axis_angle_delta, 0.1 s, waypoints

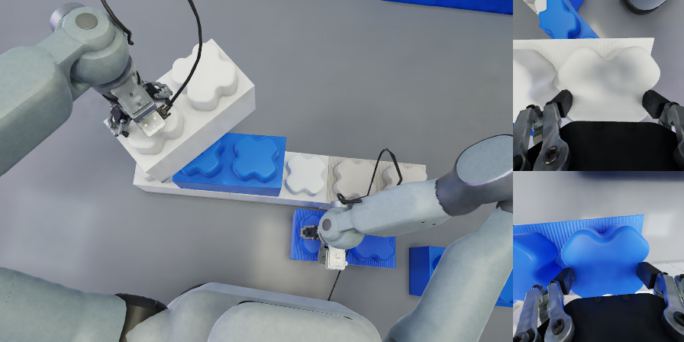R 234 -137 174, 0 0 -100, -7 100 0, 91. L 385 308 556, -1 0 -100, -76 65 0, 92. Camera 149 44 1336, 21 3 -98, 16 -99 0

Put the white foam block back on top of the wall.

right position: -0.3 0.1 5.3; rotation: -0.07 -0.33 -0.94 0.8; gripper: 7.5
left position: 0.1 0.0 0.0; rotation: 0.69 -0.29 -0.67 0.4; gripper: 7.5
